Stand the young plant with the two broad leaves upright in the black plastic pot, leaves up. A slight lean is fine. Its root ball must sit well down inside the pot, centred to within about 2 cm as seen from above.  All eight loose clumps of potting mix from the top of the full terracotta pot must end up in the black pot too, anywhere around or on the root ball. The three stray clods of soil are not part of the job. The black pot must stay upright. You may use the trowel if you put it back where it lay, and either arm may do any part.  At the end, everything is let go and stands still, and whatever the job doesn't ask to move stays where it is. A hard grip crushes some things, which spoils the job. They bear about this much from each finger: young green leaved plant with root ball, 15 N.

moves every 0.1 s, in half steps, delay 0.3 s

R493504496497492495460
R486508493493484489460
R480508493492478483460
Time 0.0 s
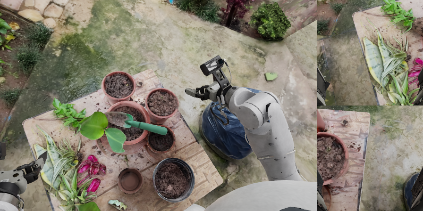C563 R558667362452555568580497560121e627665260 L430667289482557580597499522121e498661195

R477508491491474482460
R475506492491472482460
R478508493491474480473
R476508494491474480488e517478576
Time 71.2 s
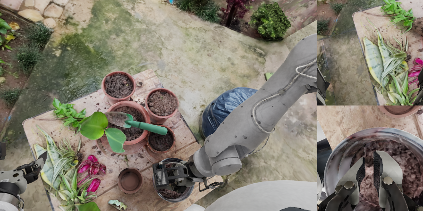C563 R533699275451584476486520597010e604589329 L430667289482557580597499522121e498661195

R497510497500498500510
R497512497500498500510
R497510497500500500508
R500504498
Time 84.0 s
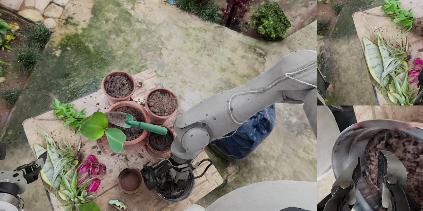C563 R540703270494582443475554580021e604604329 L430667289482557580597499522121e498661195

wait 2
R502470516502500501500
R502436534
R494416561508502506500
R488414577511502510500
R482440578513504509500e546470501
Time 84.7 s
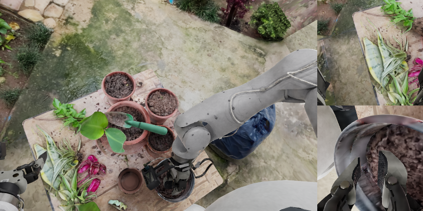C563 R541702270495582443476554580022e605604329 L430667289482557580597499522121e498661195

R478466578515504511500e535490500
R479480573515506511500
R487488548510504508500
R483490549510502508500
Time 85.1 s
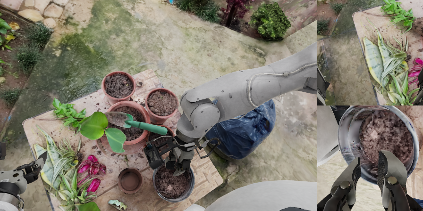C563 R539686285489586449474547584022e613594330 L430667289482557580597499522121e498661195

R478490563511502510500
R475488576513506511500
R484492551510504506500
R483494549510504506500e510508500
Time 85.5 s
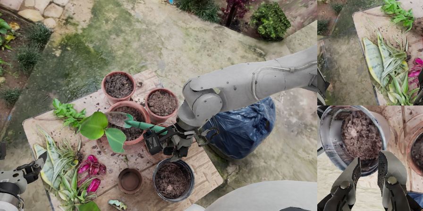C563 R536685294484588456473540588022e616593330 L430667289482557580597499522121e498661195

R478494563513502509500e510510500
R478494571513504511500
R485496549510504508500
R485498549510504506500
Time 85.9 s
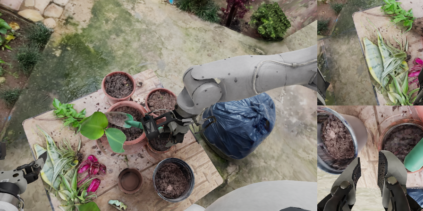C563 R532683308478591464473529592022e618592330 L430667289482557580597499522121e498661195

R480500562513504509500
R477500574513504511500
R484500545508502506500
R485508547507502504500e496520501
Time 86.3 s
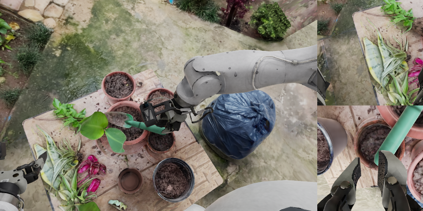C563 R529683318473592471474522594022e618593330 L430667289482557580597499522121e498661195

R480512554510502508500e494524501
R483514558510504508500
R486510545507502504500
R486508536505502505500
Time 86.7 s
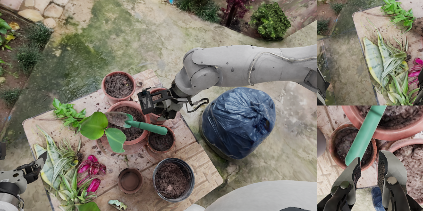C563 R525684332466592480475512596022e618595330 L430667289482557580597499522121e498661195

R487506530505502505500
R492508525
R492506518503500503500
R494504516
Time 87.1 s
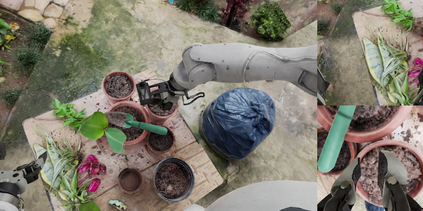C563 R522686340462591485476506597022e616597330 L430667289482557580597499522121e498661195

R495502514502500501500
R493502514504500501500
R493502512503500503500
R495504512e502514500
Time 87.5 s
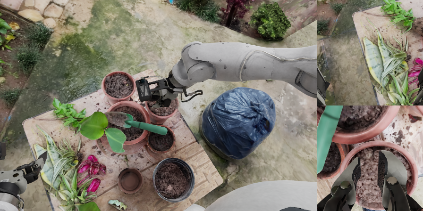C563 R521687345460591488477503597022e615598330 L430667289482557580597499522121e498661195

R498502509502502501500
R501502504
hold
hold
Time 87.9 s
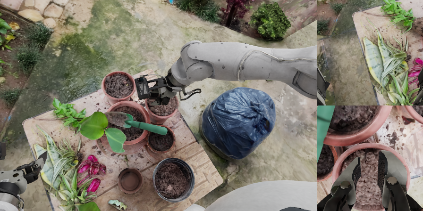C563 R519688347459591490477500597022e614599330 L430667289482557580597499522121e498661195

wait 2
R500512498
R498524499
R500528498
R502526500
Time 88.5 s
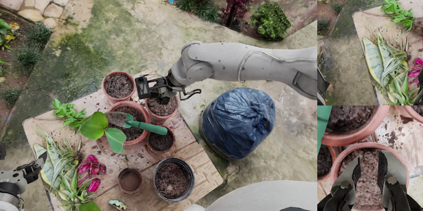C563 R520688348459591491478500597022e615600330 L430667289482557580597499522121e498661195

R502518500
R500514500
R500508500500498498485
R500506500500498498485
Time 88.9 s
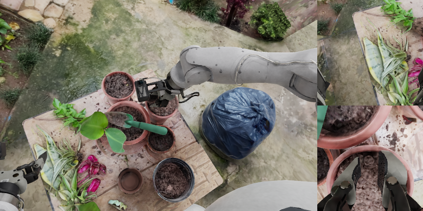C563 R519692348458590491477500597022e614602330 L430667289482557580597499522121e498661195

R501504498500500500491
R501504498500500500495
R503504497500500498495
R503504497500500498495
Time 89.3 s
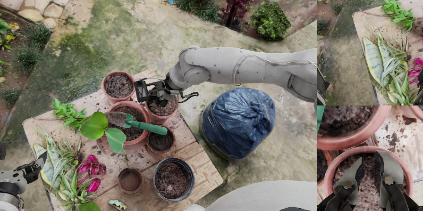C563 R519693348459591490477500597012e613603330 L430667289482557580597499522121e498661195

R501486498
R501468498
R499452502
R497446505
R495464505
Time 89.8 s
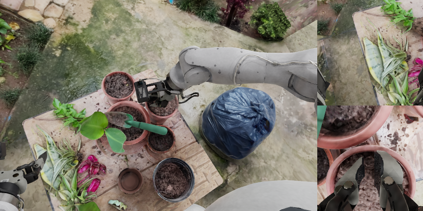C563 R520692347460591490477501597012e613602330 L430667289482557580597499522121e498661195

R495482505e506504501
R497492503e506508499
R496494501
R499496502
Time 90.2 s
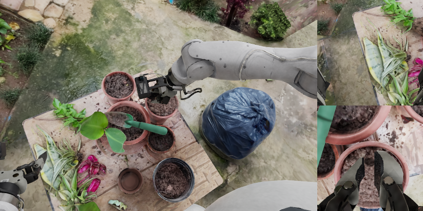C563 R520686347460591490477500597012e615599330 L430667289482557580597499522121e498661195

R499496502
R499496502
R499496502
hold
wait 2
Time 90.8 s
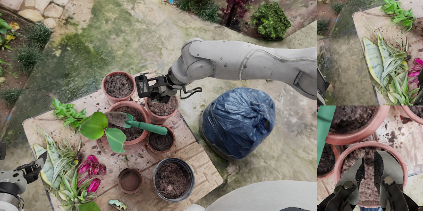C563 R520685347459591490477500597012e616600330 L430667289482557580597499522121e498661195

R509496471495494497490
R519490442490488494490
R516490447490490494490
R519492450492492494490
R522492439492490492490
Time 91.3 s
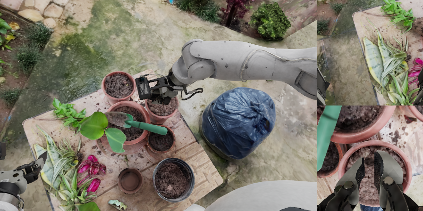C563 R520685346460591489476501597012e616600330 L430667289482557580597499522121e498661195

R524492430490488492490
R516496457493492496490e512508499
R518500456493492496490e510512500
R520500439490490494490
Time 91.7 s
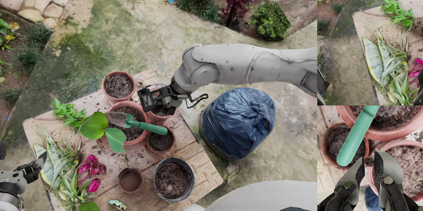C563 R524683333466592480469509595012e618598330 L430667289482557580597499522121e498661195

R523502424490486492490
R515502453492492494490
R518504454492492494490
R521506441490488492490
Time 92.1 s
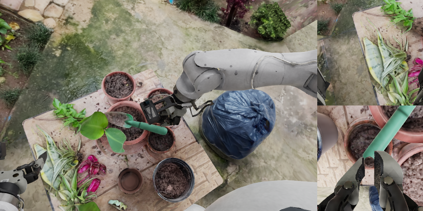C563 R528682320472592471462517591012e620599330 L430667289482557580597499522121e498661195

R525508426487486491490
R517506451492490494490e500518498
R517508451492490494490e500520498
R518508438490490494490
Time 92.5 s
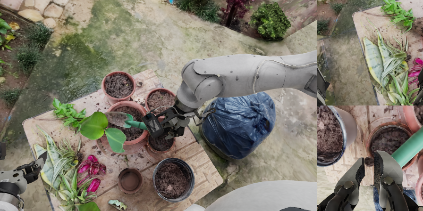C563 R532682310479591463456525586012e620599330 L430667289482557580597499522121e498661195

R523508426487488491490
R517506451492492494490
R517510451492490494490
R522516437490488492490
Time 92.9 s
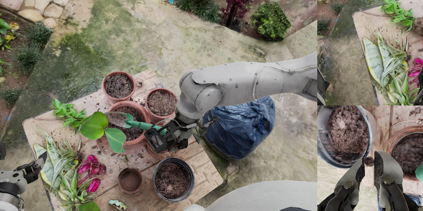C563 R536683298486589457451532581012e620602330 L430667289482557580597499522121e498661195

R527518423487486491490
R519512450492490492490e489524497
R513526460494492493490e488532495
R509542453493494498490
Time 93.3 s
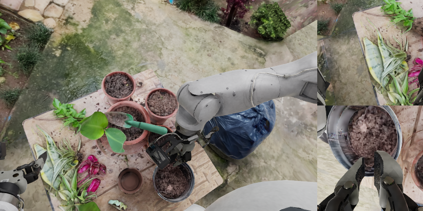C563 R539685287493587451447539575012e617604330 L430667289482557580597499522121e498661195

R512546450493496496490
R511534462495496495490
R506532474
R503534481
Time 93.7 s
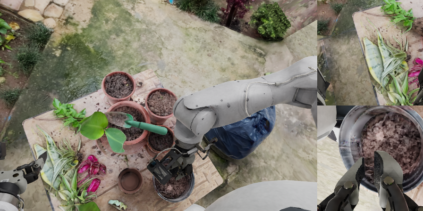C563 R542691278499585447444544571012e615609329 L430667289482557580597499522121e498661195

R504532483497498497490
R503524487
R502520489
R503518489
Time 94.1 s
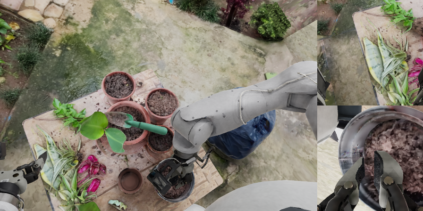C563 R543696274501584446444545569012e613613328 L430667289482557580597499522121e498661195

R504518491
R502516491497498497490
R502514493497500497514
R502514493500500498512
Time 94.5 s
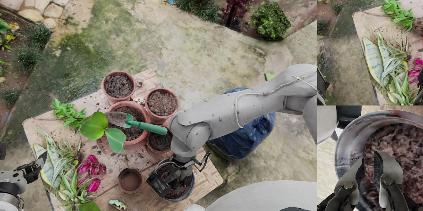C563 R543700272502583445443546568012e611615327 L430667289482557580597499522121e498661195

R503510495500500500509
R501506496
R501504498
R501502498
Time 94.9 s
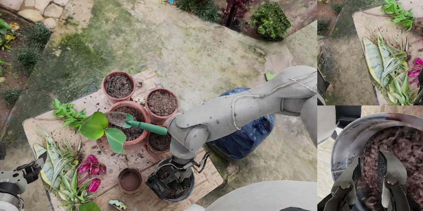C563 R543702271503583444443547567021e610617327 L430667289482557580597499522121e498661195

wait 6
R499470515502500501500
R497440530502498501500
R487420555503498505500
R482416568506498509500
R479440575509496512500
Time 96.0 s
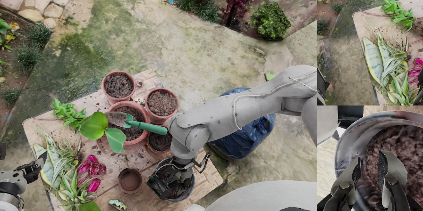C563 R544702270503583444443548567022e611616327 L430667289482557580597499522121e498661195

R479464575510492514500e517484502
R481476575512492514500e515494501
R477482574510494514500
R477488574509494512500
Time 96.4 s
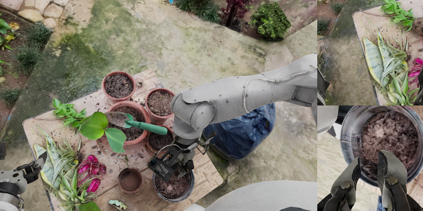C563 R541687281501584446439543567022e614607329 L430667289482557580597499522121e498661195

R475490576509496512500
R475490574510494514500
R477490574510494514500
R477490574510494514500
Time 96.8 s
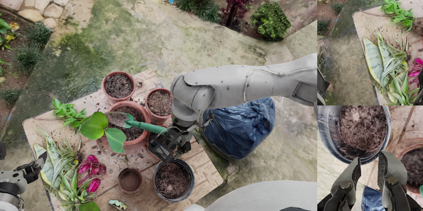C563 R537684297496588452431532565022e616606329 L430667289482557580597499522121e498661195

R477496574510494514500
R476500572509494512500
R477502567507494513500
R486504584513492509500e416356492
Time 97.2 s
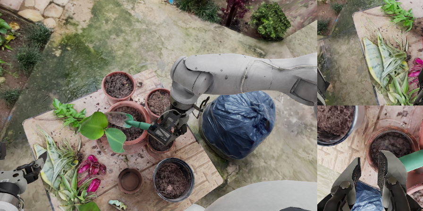C563 R534683310490590457425522563022e616606329 L430667289482557580597499522121e498661195

R490508593514492507500e422400486
R491508589514492507500e439446486
R494506567511494503500
R492506541507496502500
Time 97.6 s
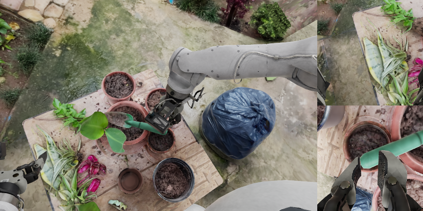C563 R528684320483589458421513560022e607591330 L430667289482557580597499522121e498661195

R493508531505498503500
R496508524503498503500
R497506519503498503500
R496504516e478488493
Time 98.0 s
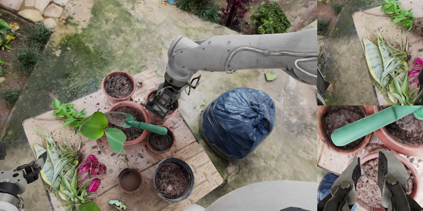C563 R526686334480591464418505557022e598585328 L430667289482557580597499522121e498661195

R495504514502498501500e473484490
R497502519
R497502519503498503500
R497502513
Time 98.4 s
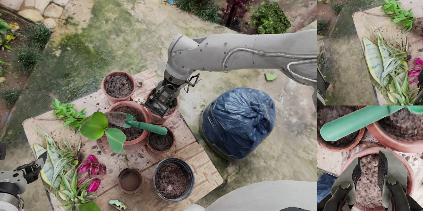C563 R525687337478591464418503557022e597586328 L430667289482557580597499522121e498661195

R499502506e484488494
Re484484492
R501498506
R499496504
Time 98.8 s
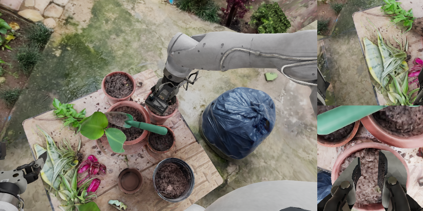C563 R524688340477591465417501556022e594586327 L430667289482557580597499522121e498661195

R499496502
hold
hold
hold
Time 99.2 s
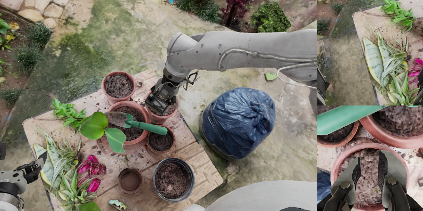C563 R524688340478591465417501556022e592584326 L430667289482557580597499522121e498661195

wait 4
R500512498
R501524496
R503528495
R503526497e478502493
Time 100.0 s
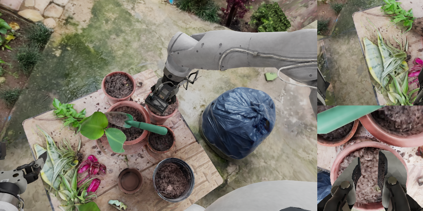C563 R524688341477591466417500556022e592584326 L430667289482557580597499522121e498661195

R500518500e473496490
R502514501
R500506502502500500485
R500504500502500500485
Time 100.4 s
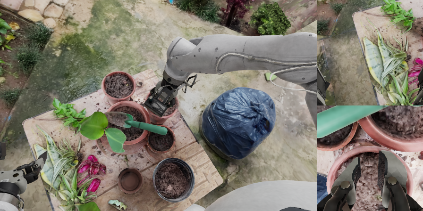C563 R524692340476591465417500556022e590586326 L430667289482557580597499522121e498661195

R502502500502500500491
hold
hold
hold
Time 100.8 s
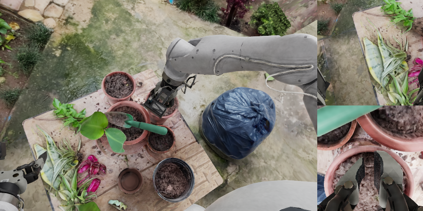C563 R524693340477591466417500556011e588585325 L430667289482557580597499522121e498661195

R502484500
R502466500
R500454502
R499452502e493458487
